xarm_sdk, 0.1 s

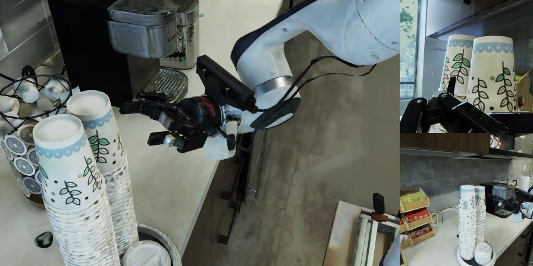R 509 125 348, 42 83 38, 88 -47 5, 87. Camera 206 526 763, 32 -68 -66, -91 -42 0
arm.set_servo_cartesian([509.2, 125.0, 348.0, 7.8, -67.6, -125.2])
arm.set_gripper_position(845)

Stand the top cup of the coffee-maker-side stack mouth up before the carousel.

arm.set_servo_cartesian([520.0, 118.3, 345.9, 1.8, -67.8, -119.1])
arm.set_gripper_position(846)
